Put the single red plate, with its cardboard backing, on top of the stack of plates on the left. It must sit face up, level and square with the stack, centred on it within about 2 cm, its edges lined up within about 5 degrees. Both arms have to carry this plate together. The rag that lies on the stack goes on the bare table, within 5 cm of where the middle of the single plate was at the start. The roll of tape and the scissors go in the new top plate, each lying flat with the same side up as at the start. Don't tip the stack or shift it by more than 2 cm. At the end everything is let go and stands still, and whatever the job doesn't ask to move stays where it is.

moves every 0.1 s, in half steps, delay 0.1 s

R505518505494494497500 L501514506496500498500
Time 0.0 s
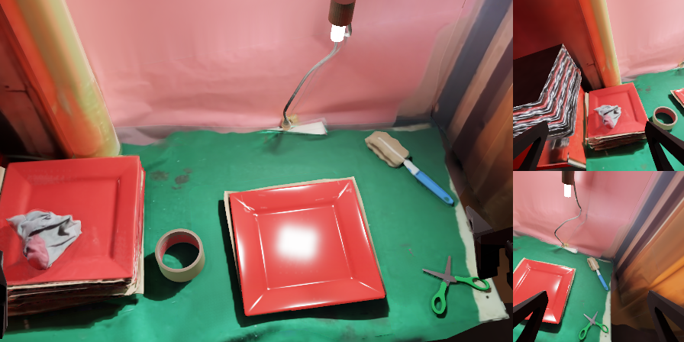C556 R572625327490538592594475521099e643636261 L418624309486536592596528504099e366636227

R513538508487490492500 L503526510492498497500
R540582517473488487489 L507562525483498494500
R551606524466478482489 L511586538475498489500
R569628529458480479485 L511608544467496488500
R570632533456480478491 L510608548467494488500e509496556
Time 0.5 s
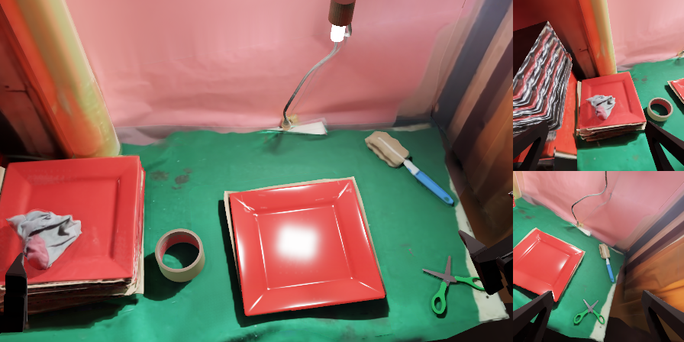C556 R573641330477555581582467546086e645637250 L419636314487547587597522503099e367637233

R564638534454478478487 L506614549465494486500e510496550
R564638534454478478492 L498610548467494488500
R564636536457476476487 L482600550469494486500
R558636537457474476491 L472614549465494486500
R546638538456472478486 L455604553469490488493
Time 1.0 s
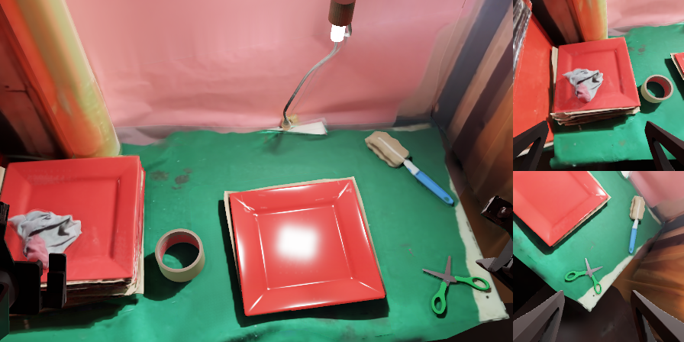C556 R586673335475584548556472578064e645637251 L420662325492571570599511501099e368639244

R548638538456474478491 L455606553467490488493
R550634534458476479486 L455600551471490488493
R546630534461476477491 L458594545473490489500
R535600525470484484493 L466568532481490492500e507508523
R524572519479494489500 L477548523487494494500e506502519
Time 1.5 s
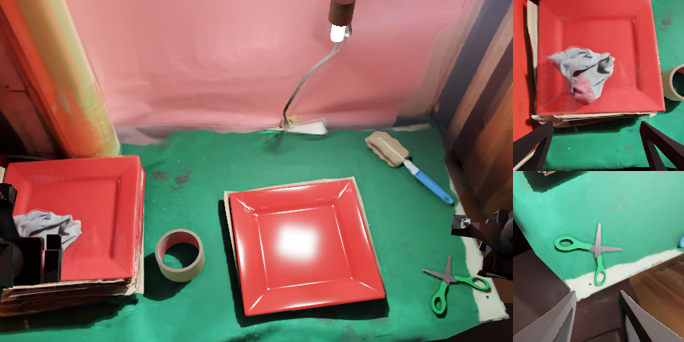C556 R595704342486598511526493596042e639644272 L411685337497586550600501504089e370645250

R521536507489500493500e487496527 L487524508492498499500
R512520501494502497500e495492511 L493504507
R506498503
R501494506
R501494506
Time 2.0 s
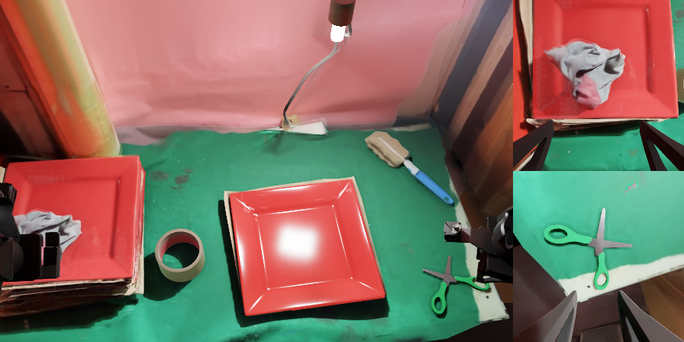C556 R598712342491600502524500597040e636646278 L409690338497589546600500506089e370645252

R501494506
R501496504
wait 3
R496512503500498500500 L497516510500500500505
R491524505 L490532517500498500505
R483554504498496500500 L485562526498498500510
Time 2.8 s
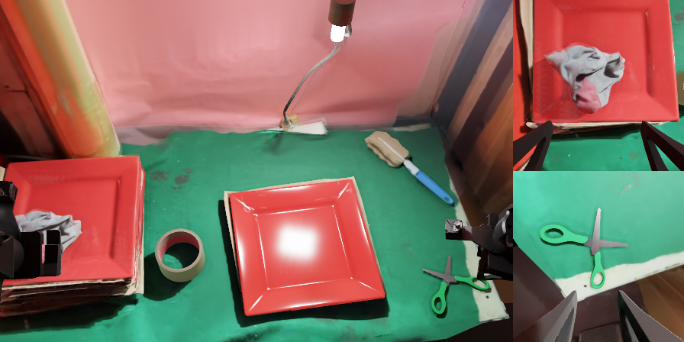C556 R598712344491600504524499597040e635646279 L408690340497588548600500506091e371646253

R480578500496494501500 L482588532496498500508
R483582492492496501500 L484592530494496499500
R491568495 L488580529496496500500
R495544495 L491556521
R497530492 L495542511
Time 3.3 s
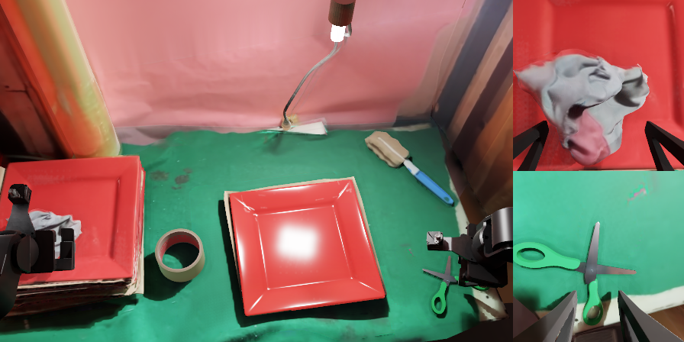C556 R594725345491600503520499598040e633651283 L406707349497588548600500506099e373652258

R499518494 L494522503
R499512494 L496512498
R499512492 L499508496
R497512492 L499508496
R497512492498500500495 L499508496498500502495
R497512492498500500495 L499508496498500502495
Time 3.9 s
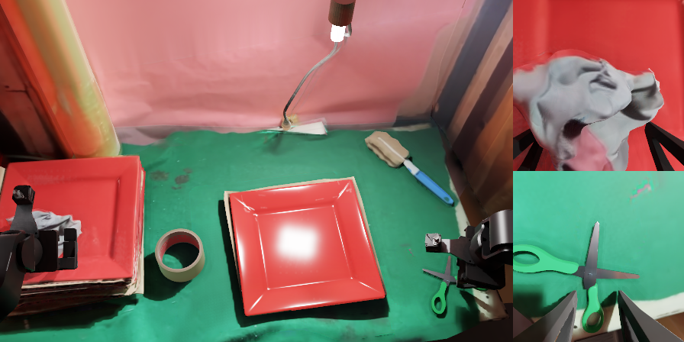C556 R595727345491600503521499598039e632652284 L406710350497588547600500507098e374653260

R497508494498498500492 L500506498498500500492
R496502498500500500492 L500504498500500500492
R498502500500500500492 L498500500500500500492
R498502498500500500492 L500500500500500500492
R500502498500500500492 L498498502500500500492
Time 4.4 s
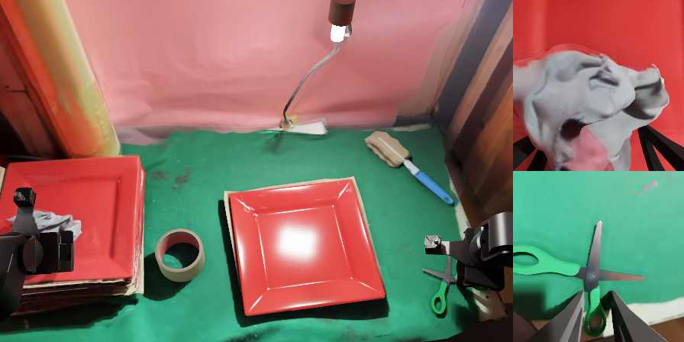C556 R595728345491600502521500598025e632653283 L406711350497588547600500507083e374654260

R500502498500500500492 L500498500500500500492
R500502498500500500492 L500496502502500500492
R500502498500500500493 L500498500500500500492
R502502498500500500494 L500498500500500500492
R502502498500500500495 L500496502502500500495
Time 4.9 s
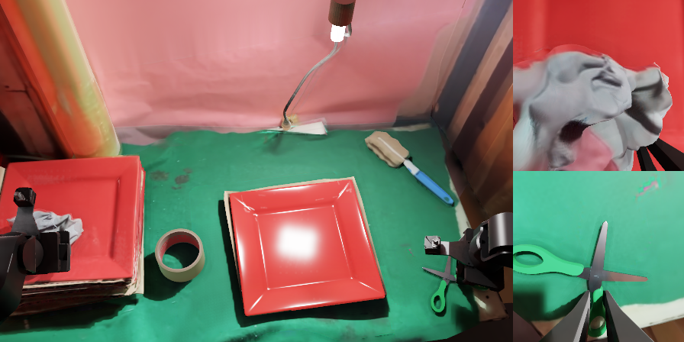C556 R594728345490600502521500598015e632653283 L406711350497588546600500507073e374654260

R502502498498500500495 L500496502500500500495
R502488498498500500506 L502486500500500500506
R500474498 L502474502
R491444505 L505444505
R486416512 L509416509
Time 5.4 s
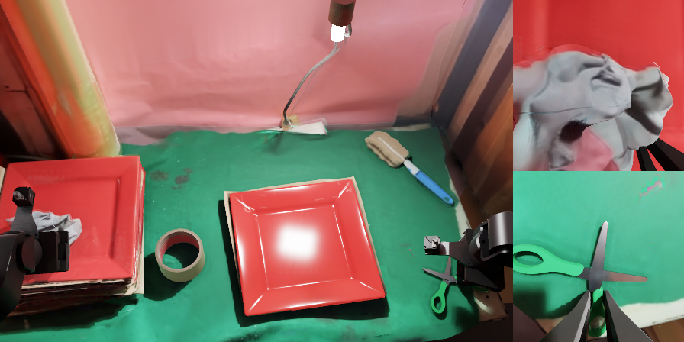C556 R594727344490600500522502598014e632652284 L406709349497590544600500508072e375653261

R452424528508490501500 L528410522506502501500
R426450531506484501500 L542420531
R389478535502478500500 L582452550504502499500
R360486543502474502500 L601472565506498499500
R359488545502476502500e419486589 L614494571
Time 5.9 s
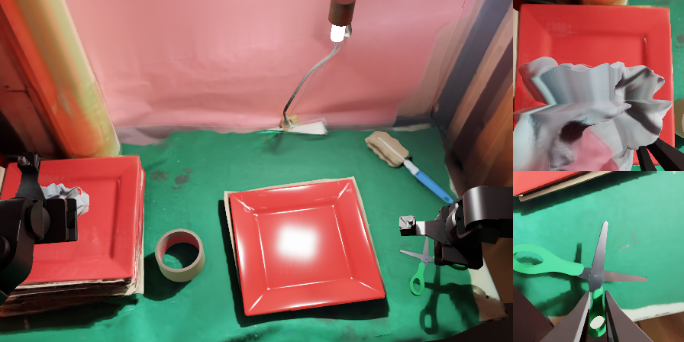C556 R578716350491600501512500599014e626650292 L416694357495588547600500510072e380648269

R373488547502478502500e413478584 L606502570500496500500
R389484551504480499500 L600508571500492502500
R385488552502482498500 L602510571502494502500
R381490550502482498500 L596524568502494500500
R381486554504482499500 L587534565502492500500
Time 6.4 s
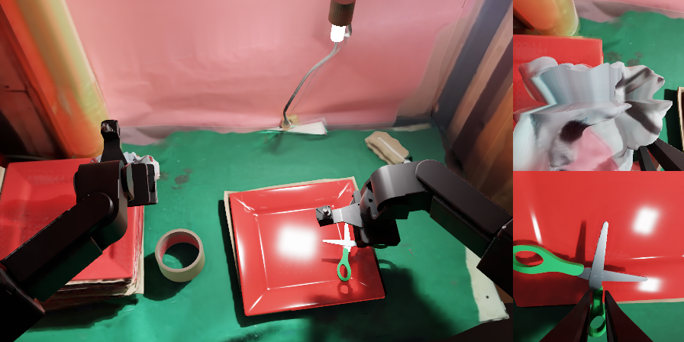C556 R544717359489599498491501600014e603651312 L444695374494588548599499513072e400650293

R390486555504484499500e378472555 L575544560500488502500
R394486555502486498500e371470547 L572556553498488502500
R432482548505490495500 L550548538498492502500
R455484539504498499500 L527534524498494502500
R493486527 L500514514
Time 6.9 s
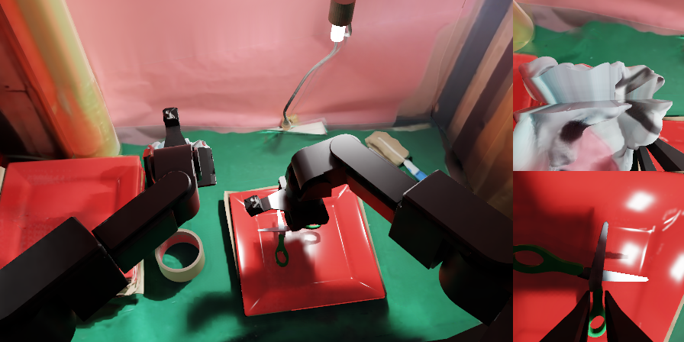C556 R515717366489599496475501597014e575649323 L464703386492587549598499518072e422655306

R511484524 L491508505
R512482516 L496506501
R512482514 L498504500
R512482514 L498504500
R510482513 L498504500
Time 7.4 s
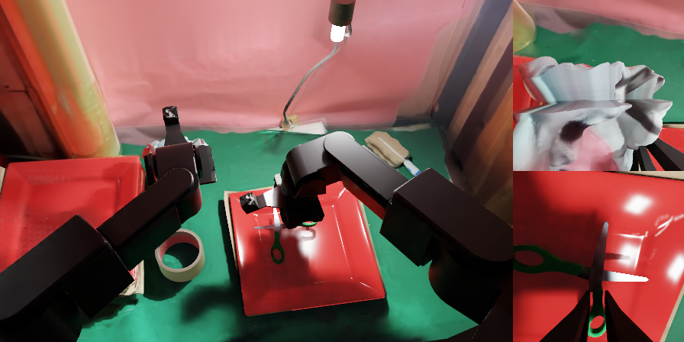C556 R515718368490599496476501597014e572649324 L463704388490587549598499521072e424655306

R507484511 L498504500
R507492507
R506498503
R504500500
hold
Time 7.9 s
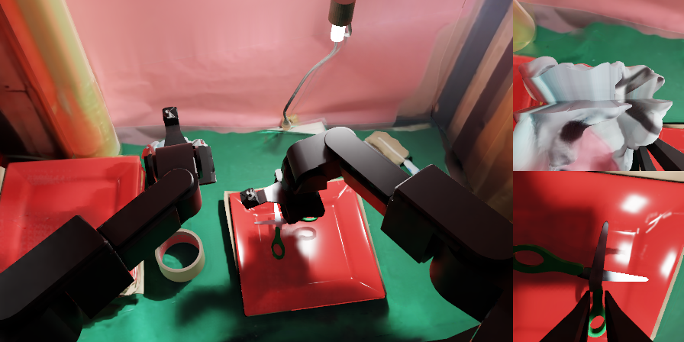C556 R515716369490599498476500597014e572648324 L463704388490587548598500521072e424656306

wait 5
R504506500 L500514498
R506512501500498500500 L501528494
R508526501 L504560486
R506538501498498502500 L504580484
R504546497 L506582483
R497550492496498501500 L505570489
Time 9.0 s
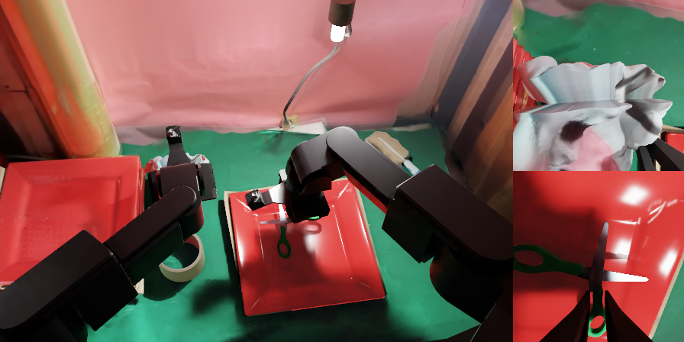C556 R518719371491600500474498596014e572649324 L463717386489587549598501520072e424663305

R491536489 L506536499
R487522488 L506524497
R485514490 L503520494
R487514490 L503512494496498498506
R487514490496500501526 L502500500500498498532
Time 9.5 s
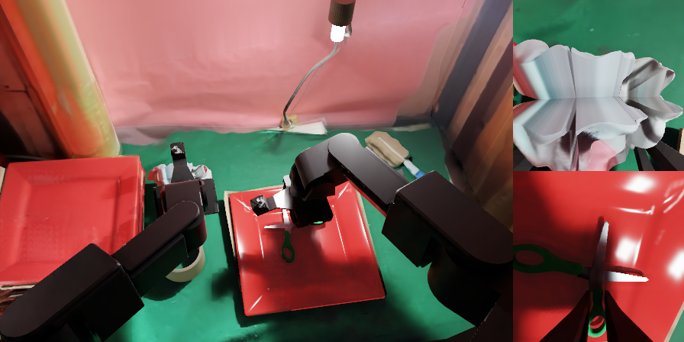C556 R520723371491600499474498596014e572652324 L463725385489587549598501520068e425669304

R487514490496500501526 L504494502500500498533
R485514490496498501517 L506496501500500498521
R483512490 L504496502
R485506494 L506496501
R492502497 L502496500
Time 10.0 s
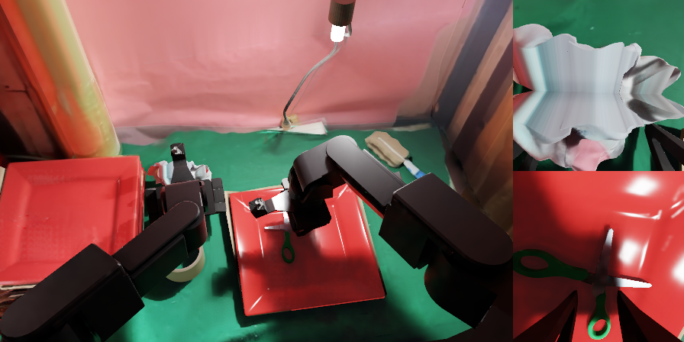C556 R519725370491600497473500596039e572653324 L464726385489587549598501520099e425669304

hold
R500488500 L502486496
R500476500 L503476490
R506452501505496505500 L507450479
R516430504511492507500 L508426469
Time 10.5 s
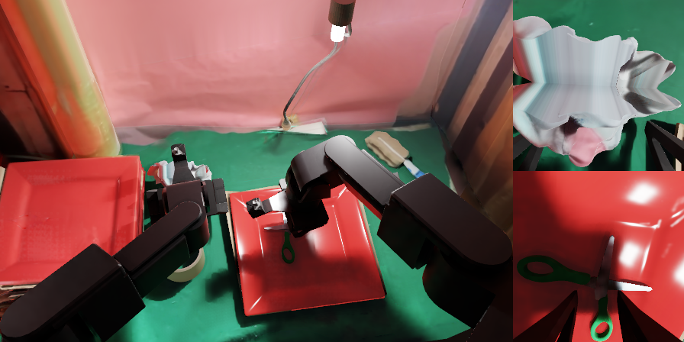C556 R517724369490599496473501596039e573653323 L465724383490588547598500522099e425668304

R540430503524476519500 L504410466504506500500
R566446506533466528500 L509418459500512502500
R576466489534462536500 L515442443492526503495
R569490476536456537500e639540433 L516458433487538504495
R559488465535452541500e632504426 L514478423481546506492
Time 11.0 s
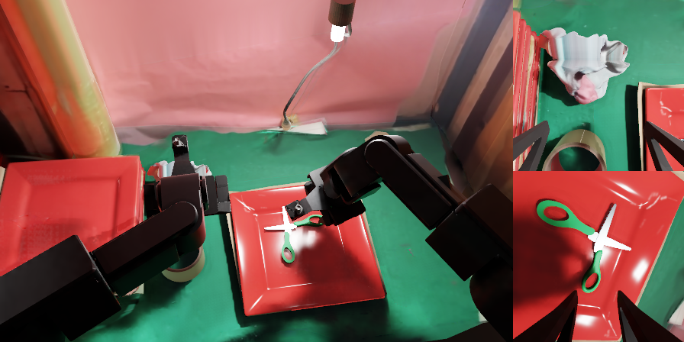C556 R528713371467593515452470582039e594655316 L468707372495589544599500511096e417657303

R572478471542450531500 L516488417475554505492
R579488467539450529496 L514492419475552505492
R581508462535452528500 L509492425479548505492
R583516464533456528500 L505494444485534504492
R588514471533460528500 L501496462490522503492e487460492
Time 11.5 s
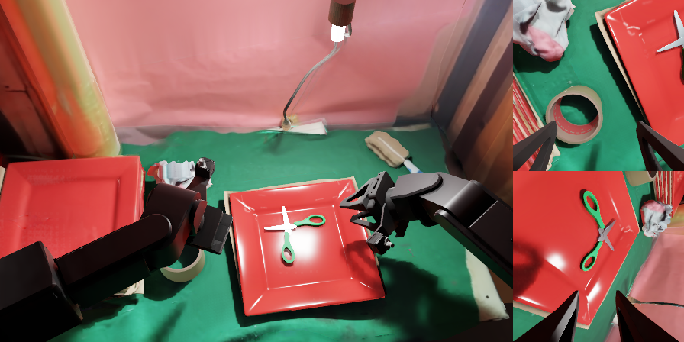C556 R541707367427565522443425534036e620655298 L473704354508597525595500468080e408650299

R587516481531464528500 L496500479494512501492e494458497
R592522493529470526500 L484498496501502506492
R576542503518484516500 L489502495498500504492
R559558511511496507500 L491506491498500502494
R532552506 L491504495
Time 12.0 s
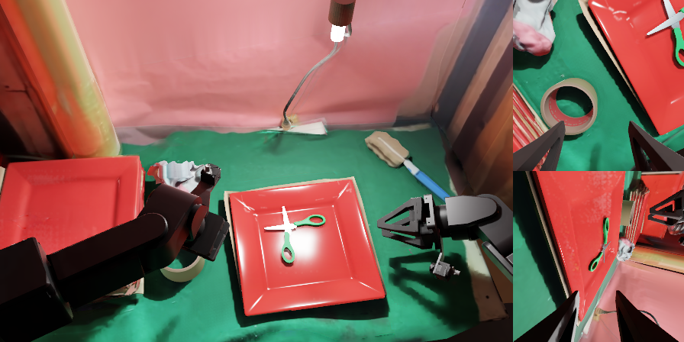C556 R557711362409540509459409495036e626662290 L474703351509597521592500461064e407644299

R505546505 L493504493e498474498
R496520501 L493504495e500474500
R500510500 L492496501
R504504499
R502504498
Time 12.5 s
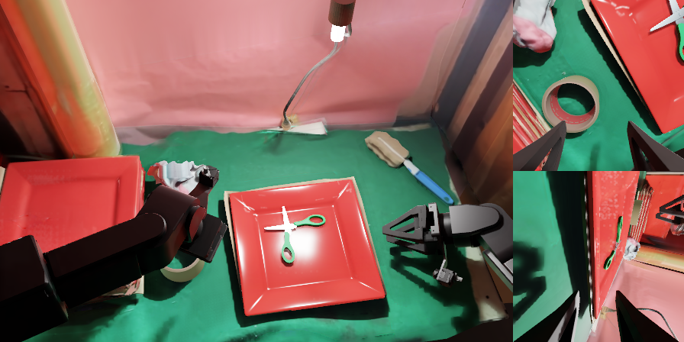C556 R559717363409539509460408494036e624666290 L473703351509598520592500461062e407642298

R502504498
R502504498
hold
hold
hold
hold
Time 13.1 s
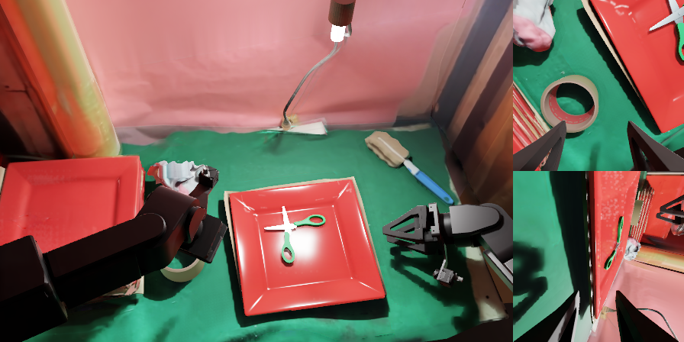C556 R559718363409540509460409494036e624666290 L473703350509598520592500461062e407642298

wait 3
L500514500
L498528498
L499556496
L497582492
L495590493
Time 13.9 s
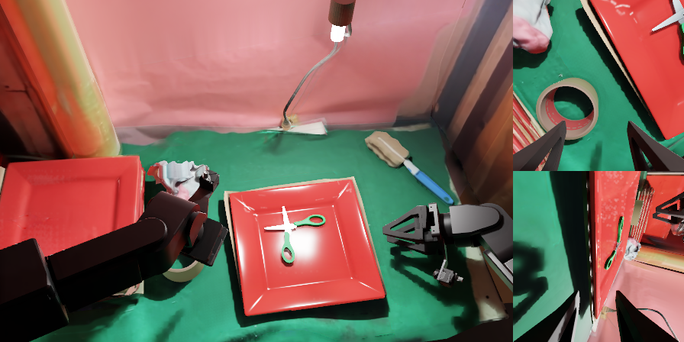C556 R559718363409540509460409494036e624666290 L473709350510597522592499461062e407644298

L496580500
L497554506
L498538504
L503520504
L505512505
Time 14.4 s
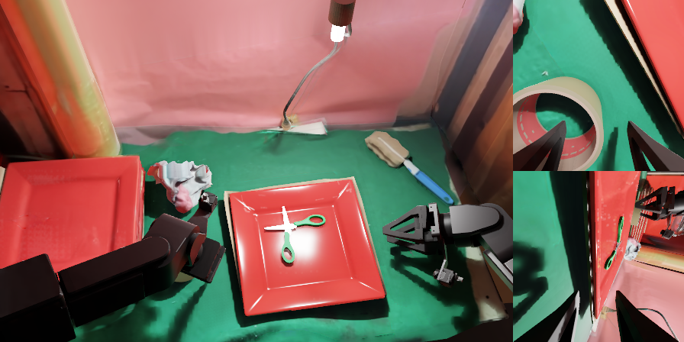C556 R559718363409540509460409494036e624666290 L472722349509598520592499462062e407652298

L506508503500502502492
L506508503500502502492
L506508503500500500485
L505506505500500500485
L506506503500500500485
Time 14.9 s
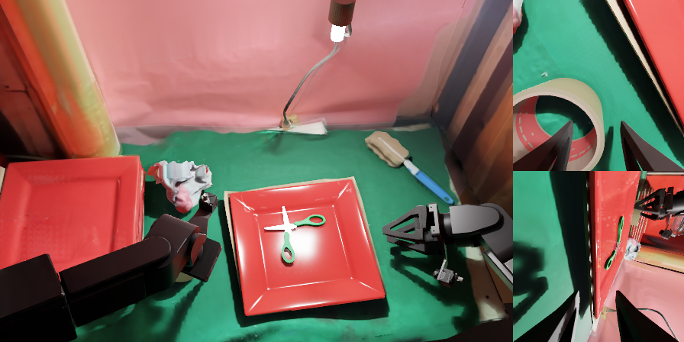C556 R559718363409540509460409494036e624666290 L472723350509598520592500461044e408652299

L504502502500500500485
L502500500500500500485
L500500500500500500485
L500500500500500500487
L500500500500500500490
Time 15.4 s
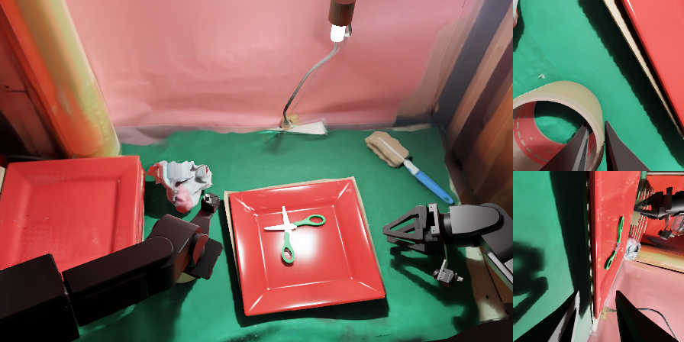C556 R559718363409540509460409494036e624666290 L472723350509598520592500461013e408653299

L500500500500500500493
L500500500500500500495
L500500500500500500495
L500486500
L500472500
L504440500
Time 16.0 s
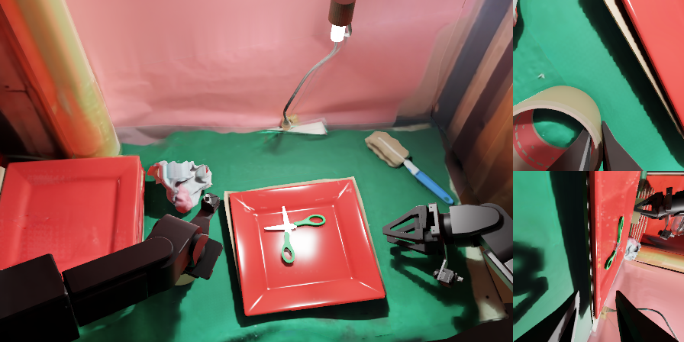C556 R559718363409540509460409494036e624666290 L472723350508598520592500461010e409652299

L506408503
L538404503506510497491
L563424498504518497491
L602464486500528498491
L631482486500536496491
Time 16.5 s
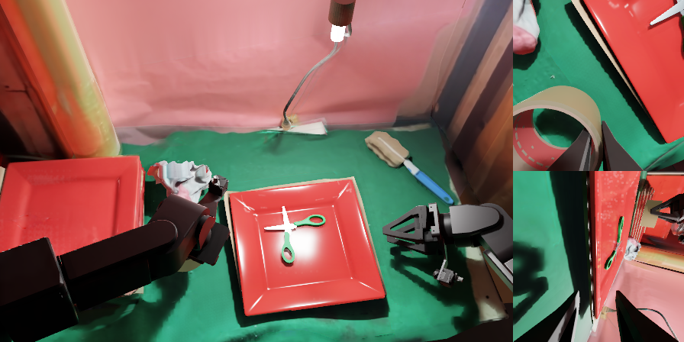C556 R559718363409540509460409494036e624666290 L479709350509598519590501456010e412644301

L638490489502538498491
L626494495502532500491
L619496497502530500491
L621496497502532500491
L617500496502532502491e604486521
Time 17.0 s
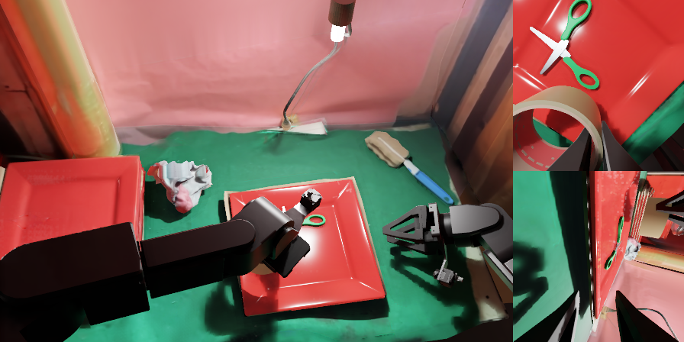C556 R559718363409540509460409494036e624666290 L513708345517597515570498429010e434645310

L615504500502528502491e607486515
L584514504502520502492
L560524507502512500492
L521530507
L499532508
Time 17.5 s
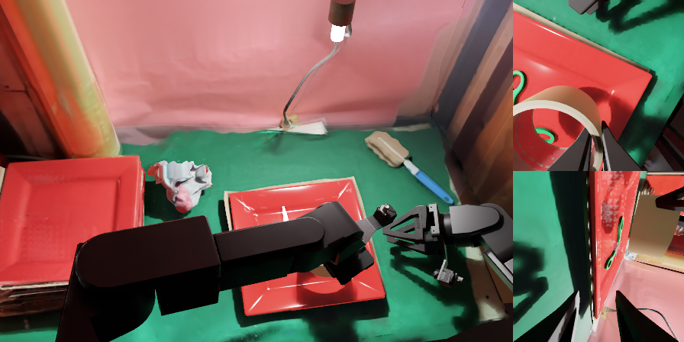C556 R559718363409540509460409494036e624666290 L537710344520597512553500415010e455644313

L494518503
L496506501
hold
hold
L500510504
L503520506
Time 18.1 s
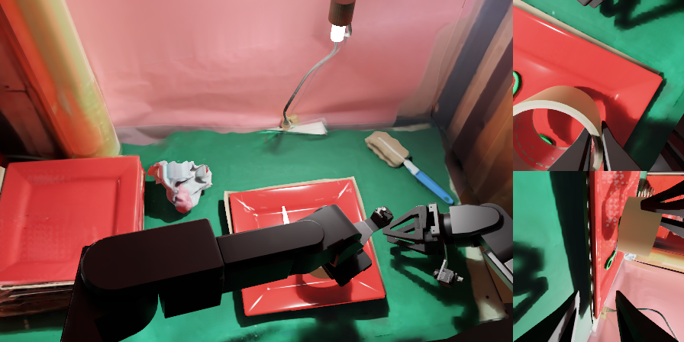C556 R559718363409540509460409494036e624666290 L536714344519597512553500415010e456647313

L503526504
L504526500
L502516500
L500506500
L500500500500500502532
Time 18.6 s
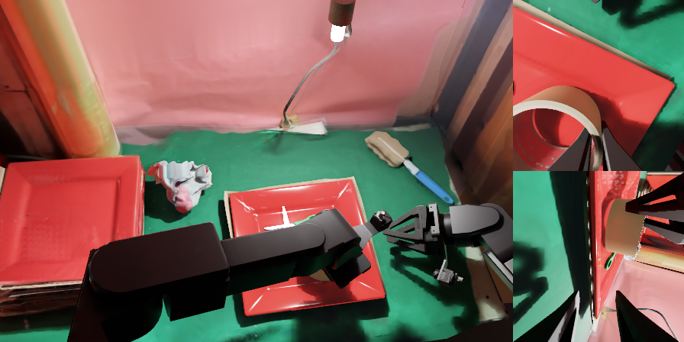C556 R559718363409540509460409494036e624666290 L537718345519597512554500416010e458649313

L500500500500502502532
L502500500500502500524
L500500500500500500505
hold
hold
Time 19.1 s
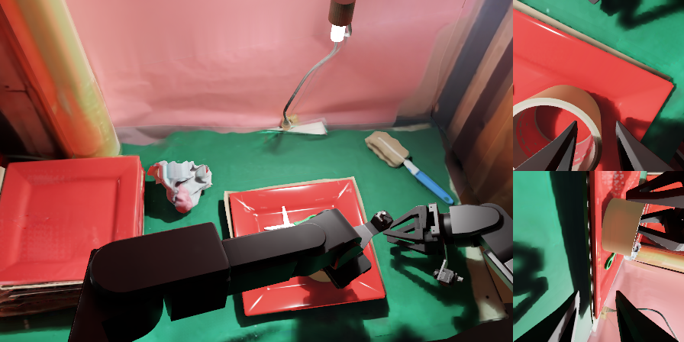C556 R559718363409540509460409494036e624666290 L537718345519597512553500415039e458648313

hold
L500488500
L500478500
L502450500
L502424500
L506416499
L506426497
L494454487512506499500
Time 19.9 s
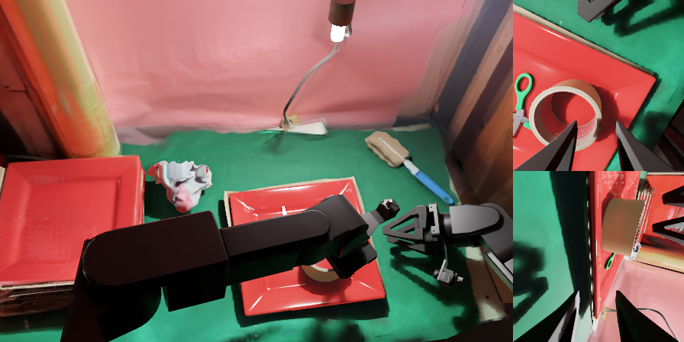C556 R559718363409540509460409494036e624666290 L537707345517598512553501415039e457642313

L484472482524510501500
L473490460539522507500
L462506447551526512500
L458512428553532515500
L461512425553534515500
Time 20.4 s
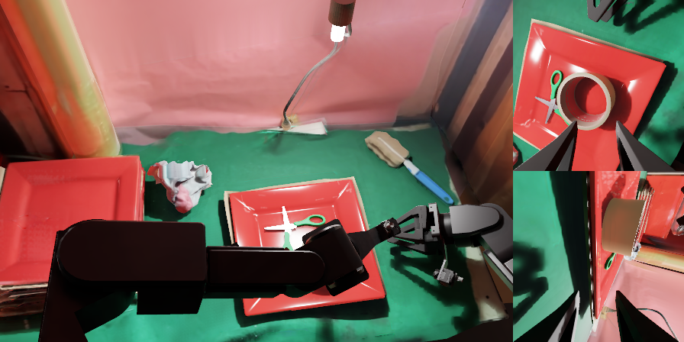C556 R559718363409540509460409494036e624666290 L532702342515588544543534416039e453635313

L459516422552532517496
L457518426552530519500
L459522424550530520500e534510502
L465522423550532520500e532538506
L464546433535522514500
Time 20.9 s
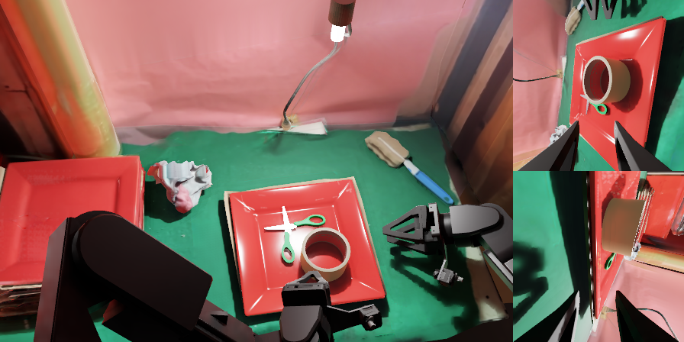C556 R559718363409540509460409494036e624666290 L523701330522551583517582445035e456633312

L464562445527516513500
L473570471511506505500e438624496
L472578499501496504500e447602489
L487550510502494498500
L495530509
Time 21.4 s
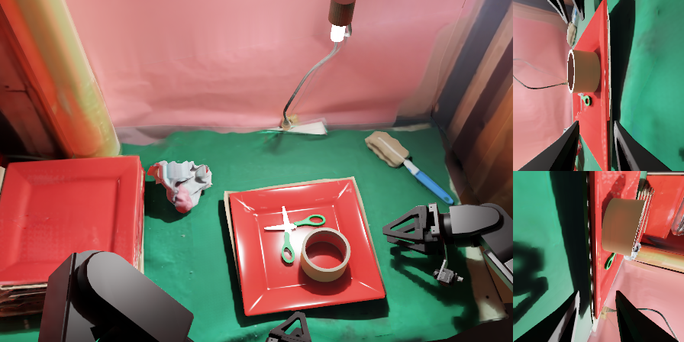C556 R559718363409540509460409494036e624666290 L518716320529538588504591459035e450656312

L497510508e473530493
L495502507e473522493
L493500507499494496500
L497494508
L499492508
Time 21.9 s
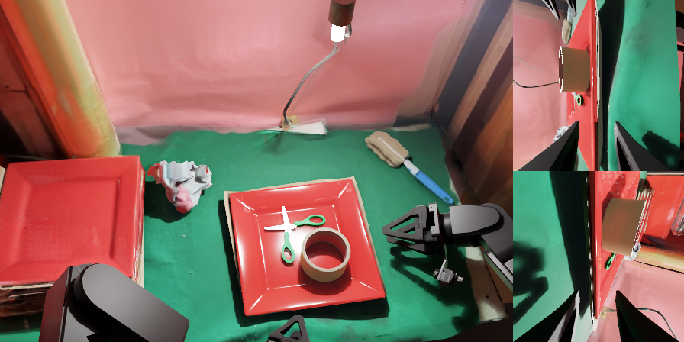C556 R559718363409540509460409494036e624666290 L517719320529538588504591459035e448662311

L499494506
L497496506
L496500503
hold
hold
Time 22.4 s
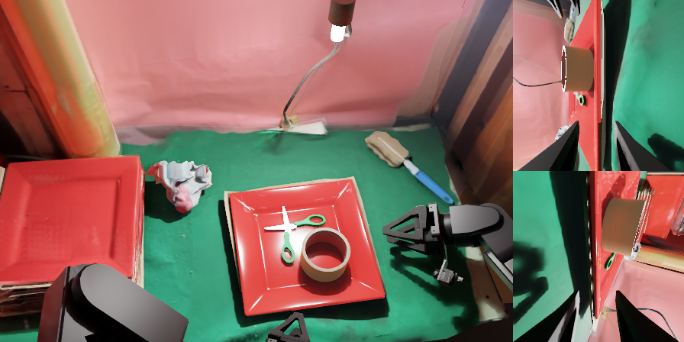C556 R559718363409540509460409494036e624666291 L517718321528537588505591460035e447662311

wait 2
R490508503500498500500 L506508515
R479518505 L512514532
R463522506 L511518542e477530491
R449522502 L513516540e471538486
R452520500 L504518537496494498500
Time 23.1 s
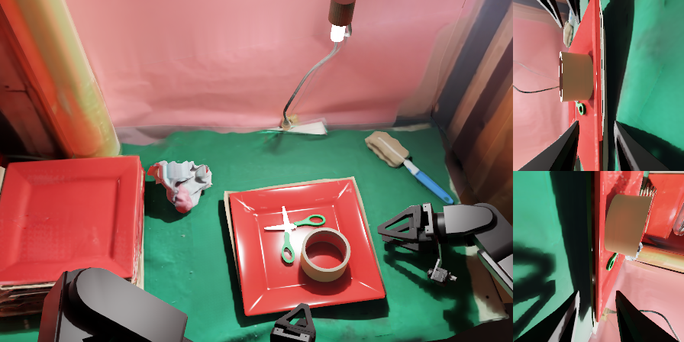C556 R557720364409540510460409493036e623668292 L520720327530537588504592460035e445665310

R456518499 L504514537
R466516496498496500495 L507506525e481528488
R476512495498496500495 L504504513e476538485
R486512496498498500495 L498508502497496496493
R492512497 L498508500500500500493
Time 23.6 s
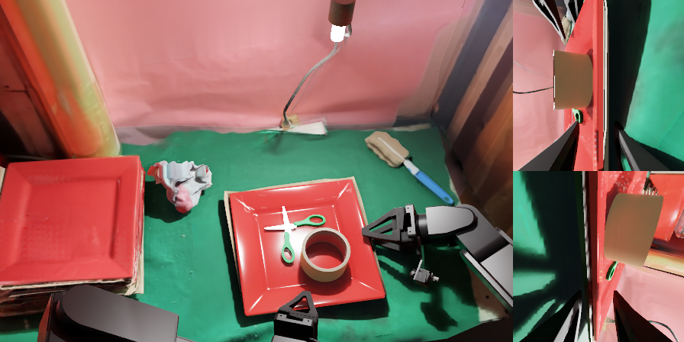C556 R550722364408539509460409493031e620670294 L521723332528538588505591459034e440672307

R492512497498498500495 L502500500502500500494e485524488
R492510497 L500504498e482530486
R490508499500498500473 L498506498497498496473
R490508497500498500475 L500500500500500500474
R490508497498498500490 L500502498500500502489
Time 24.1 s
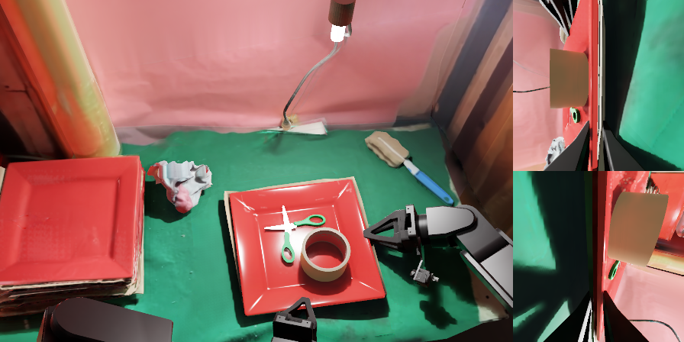C556 R551723365409540509460409493010e619670294 L521724332528537589506592460012e438677305

R490508497498498500492 L502500498500502500489
R490506497498498500492 L502500498500502500489
R490506497498498500492
R490506497
R490506497
R490506497
R490506497
R490506497
R490506497
R490506497
R490506497
R490506497
R490506497
R490506497
R490506497
R490506497
R490496497 L500492500
R490488497 L500482500
R490462497 L502456498
R494438497 L502432498
R496408498 L506404499502504496490e481454510
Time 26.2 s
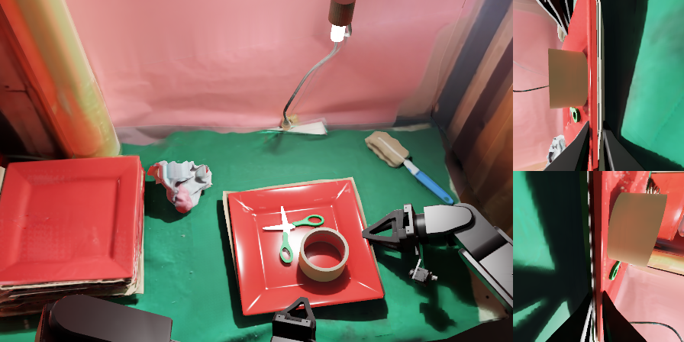C556 R550722364409541507458409497009e620669295 L520722332526540588504591458013e437674306

R498382502510498503492 L509382505505502493490e480446512
R483376508512498503492 L495378511507502489490
R465384508511498505492 L478388513509502491490
R433408506511498507492 L444412511507502493490
R415426506509498505492 L424428509505502493490
